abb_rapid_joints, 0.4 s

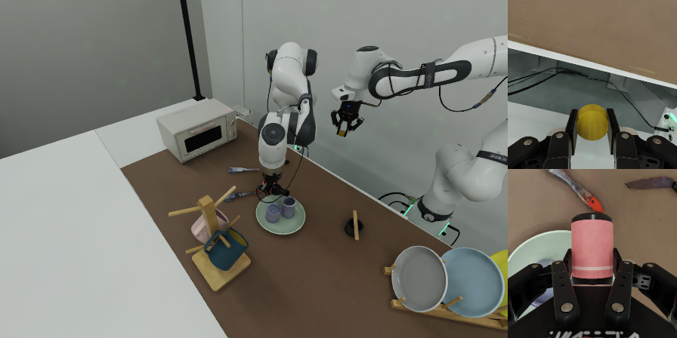R joints 27 27 8 -88 -5 98 115, 503 -75 100, -22 -19 -96, -95 -19 26, 50. L joints -51 -22 -26 -129 -9 110 -82, 118 -25 228, -1 -1 -100, 25 -97 1, 31. Camera 993 370 787, -49 -56 -66, -75 66 0
T_ROB_R: MoveAbsJ [26.9,26.9,7.9,-88.4,-4.9,98.4,114.7], vmax, fine, tool0;
T_ROB_R: g_MoveTo 49.7;
T_ROB_L: MoveAbsJ [-50.9,-22.0,-25.6,-128.8,-9.1,109.6,-82.2], vmax, fine, tool0;
T_ROB_L: g_MoveTo 30.6;

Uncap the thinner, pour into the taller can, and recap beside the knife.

T_ROB_R: MoveAbsJ [19.5,21.7,10.6,-99.9,9.6,111.6,101.9], vmax, fine, tool0;
T_ROB_R: g_MoveTo 9.8;
T_ROB_L: g_MoveTo 0.0;
